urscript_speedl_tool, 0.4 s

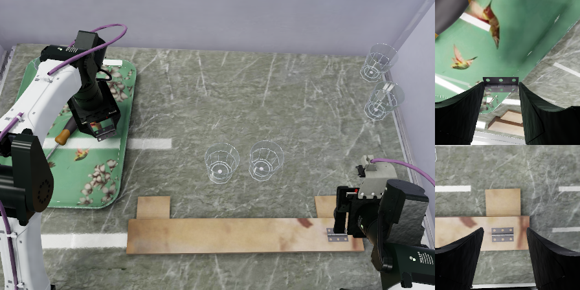R 334 745 219, 4 73 68, 100 -6 1, 61. L -241 787 436, -7 99 14, 89 0 47, 48. Camera 856, 5 89 45, 100 -6 0

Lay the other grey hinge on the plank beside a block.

speedl(in_tool([0.000, 0.000, 0.000, 0.00, 0.00, 0.00]), a=5) # right
rq_move(72) # right
speedl(in_tool([-0.236, 0.021, -0.082, -0.07, 0.01, 0.39]), a=5) # left
rq_move(134) # left
